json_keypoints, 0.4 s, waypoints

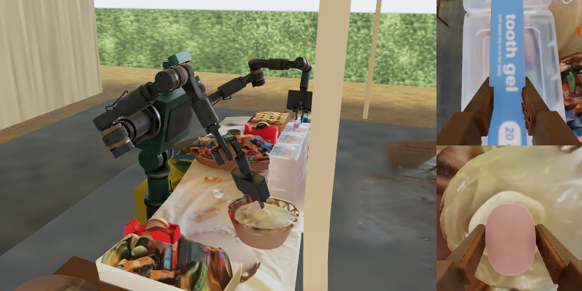R 514 -258 140, 20 37 -91, 86 -50 -1, 37. L 546 399 284, -1 -50 -87, -100 1 0, 18. Camera 865 -1682 906, -32 88 -34, 94 34 0
{"right": {"points": [489.6, -301.8, 249.1, 489.0, -243.2, 140.6, 538.4, -272.0, 139.8]}, "left": {"points": [546.8, 458.7, 388.8, 527.4, 399.5, 284.5, 564.9, 399.0, 284.5]}}

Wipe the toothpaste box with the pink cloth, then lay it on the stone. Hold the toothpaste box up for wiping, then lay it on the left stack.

{"right": {"points": [492.5, -297.1, 237.6, 501.0, -243.2, 129.0, 533.5, -262.1, 128.7]}, "left": {"points": [543.7, 458.1, 377.5, 532.6, 398.5, 273.3, 555.3, 398.3, 273.5]}}
